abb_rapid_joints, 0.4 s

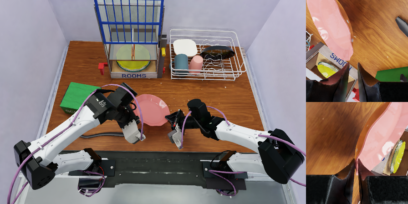R joints 41 73 27 6 -33 -95, 217 -33 85, 14 83 -54, 40 46 80, 4. L joints -45 64 63 -65 7 102, 194 134 177, 20 -39 -90, -48 76 -43, 14. Camera -168 68 934, 49 -3 -87, 1 -100 5
T_ROB_R: MoveAbsJ [41.1,73.2,27.3,6.0,-33.0,-95.3], vmax, fine, tool0;
T_ROB_R: g_MoveTo 4.0;
T_ROB_L: MoveAbsJ [-45.1,64.2,62.7,-64.6,7.3,102.3], vmax, fine, tool0;
T_ROB_L: g_MoveTo 13.5;

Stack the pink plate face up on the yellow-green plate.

T_ROB_R: g_MoveTo 0.0;
T_ROB_L: MoveAbsJ [-44.7,65.6,61.8,-63.4,7.5,102.1], vmax, fine, tool0;
T_ROB_L: g_MoveTo 35.8;
